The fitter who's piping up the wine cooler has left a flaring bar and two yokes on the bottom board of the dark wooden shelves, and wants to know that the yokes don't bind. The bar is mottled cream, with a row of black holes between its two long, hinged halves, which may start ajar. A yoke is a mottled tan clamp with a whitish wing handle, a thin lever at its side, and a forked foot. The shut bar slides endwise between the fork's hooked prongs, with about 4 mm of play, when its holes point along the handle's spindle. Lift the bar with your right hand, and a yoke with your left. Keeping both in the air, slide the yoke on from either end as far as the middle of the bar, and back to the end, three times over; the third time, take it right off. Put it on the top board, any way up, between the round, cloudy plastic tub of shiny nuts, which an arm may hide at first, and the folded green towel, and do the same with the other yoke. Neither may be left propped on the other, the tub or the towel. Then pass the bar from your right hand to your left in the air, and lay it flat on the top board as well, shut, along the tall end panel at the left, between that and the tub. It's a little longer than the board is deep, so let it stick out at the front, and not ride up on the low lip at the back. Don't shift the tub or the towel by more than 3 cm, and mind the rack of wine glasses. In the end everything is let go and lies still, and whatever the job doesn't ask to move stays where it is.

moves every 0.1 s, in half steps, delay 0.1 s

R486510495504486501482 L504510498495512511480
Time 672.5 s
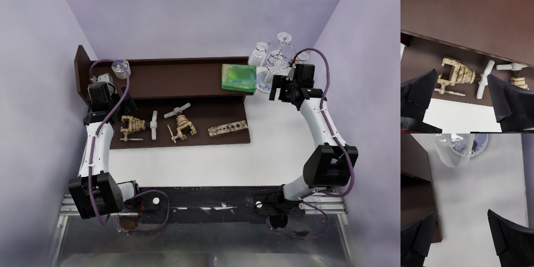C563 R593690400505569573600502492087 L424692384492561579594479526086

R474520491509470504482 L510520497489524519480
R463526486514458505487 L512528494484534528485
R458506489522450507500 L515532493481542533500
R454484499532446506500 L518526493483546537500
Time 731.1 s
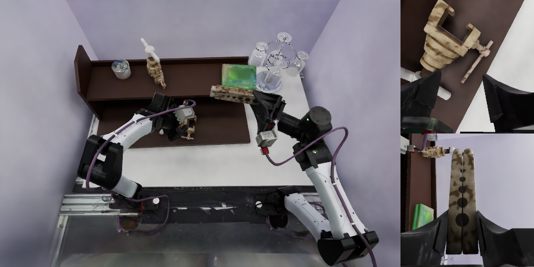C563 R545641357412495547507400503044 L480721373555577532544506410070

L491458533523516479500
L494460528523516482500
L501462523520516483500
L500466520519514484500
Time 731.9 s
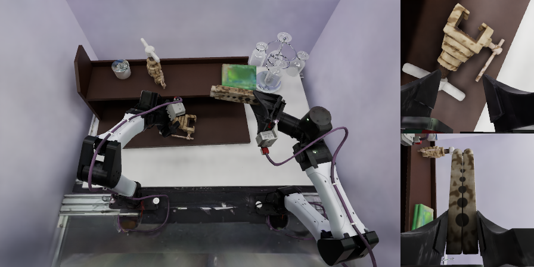C563 R545641357412495546507400502044 L475719379564568535540509409070

L509474509513510489500
L510476507511510491500
L507476508510508493500
L507476508510508493500
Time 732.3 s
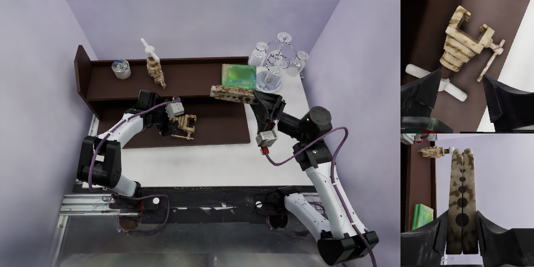C563 R545641357412495546507400502044 L475718379566567535539510408070

L504478508509506494500
L504480508508504496500
L504484505507502498500
L502486504
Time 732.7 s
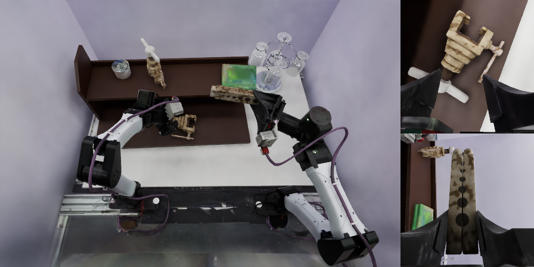C563 R545641357412495546507400502044 L476717379568564535537511408070

L502490504
hold
hold
hold
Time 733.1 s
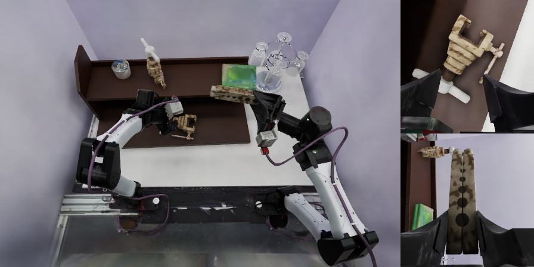C563 R545641357412495546507400502044 L476715380569563536536513408070

hold
L494516515506510509506
L487530528513520517506
L488546533513522519506
L491560533511522518500
L498562523508514513500
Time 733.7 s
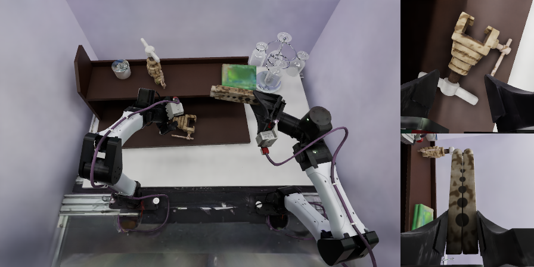C563 R545641357412495546507400502044 L475719383568565534529519406077

L503554522506508509500
L503538520505504506500
L506540509500500503500
L506542502496498502500
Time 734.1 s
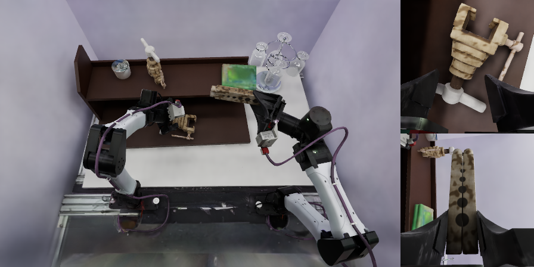C563 R545641357412495546507400502044 L476724386568565533524523406077

L505544496494496501500
L505544484488494499488
L506540475484490495488
L507532473482490494491
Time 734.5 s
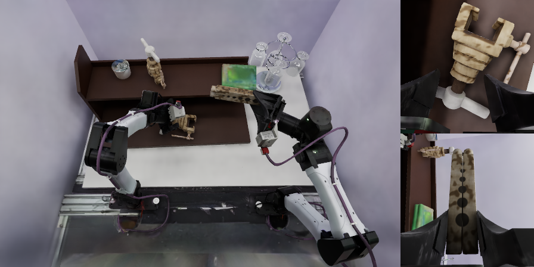C563 R545641357412495546507400502044 L476726387569564534524524406071

L508530471480488493490
L508528471480490493490
L507528473483490493493
L508524476486494495500
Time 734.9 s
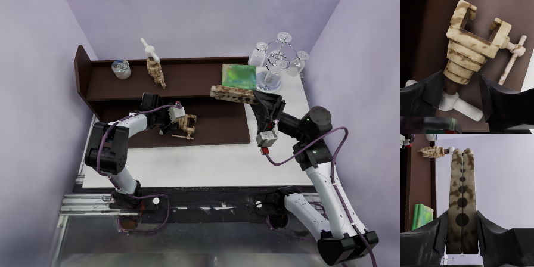C563 R545641357412495546507400502044 L477728386569564535529520406057

L506524475485496497500
L506522475487498498500
L506522475486498499500
L506522475486498499500
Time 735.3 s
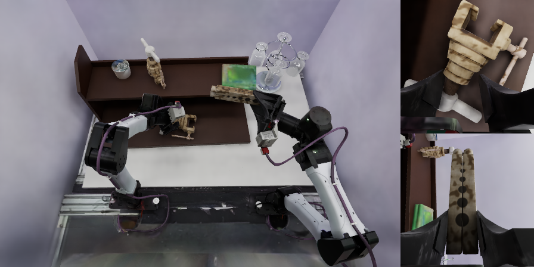C563 R545641357412495546507400502044 L477728386569563536531519407057

L506522475486500499500
L506522475488500499500
L505520476487500501500
L503520475487502501500
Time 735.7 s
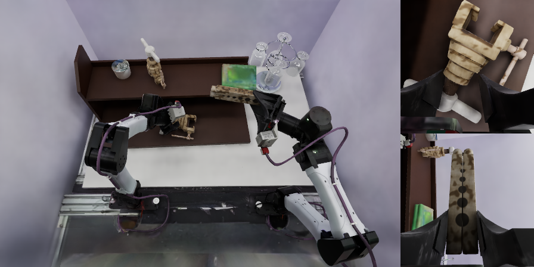C563 R545641357412495546507400502044 L477729386569563536532518407057

L505518476487502501500
L505516476487502501500
L501510468490500500500
L499504460490498500500
L495504449488496499500
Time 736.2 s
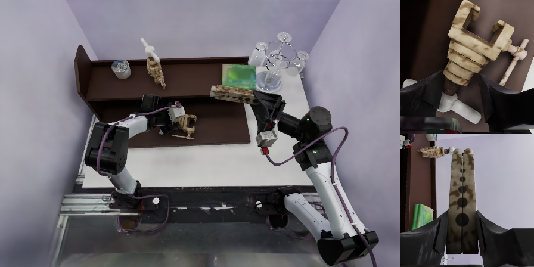C563 R545641357412495546507400502044 L477729386569563537533519407057

L495504442488496499500
L497504443488496499500
L499504447490496497500
L499506457490496497500
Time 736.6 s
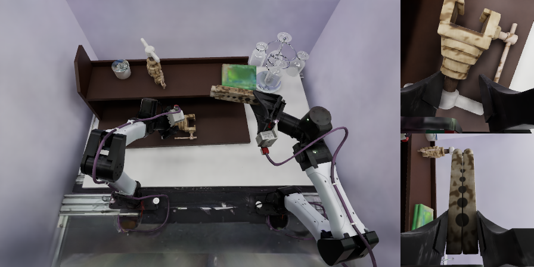C563 R545641357412495546507400502044 L476729380567563539536518408057

L500506466491496499500
L502506477491498499500
L501506486491498499500
L504506498491500499500
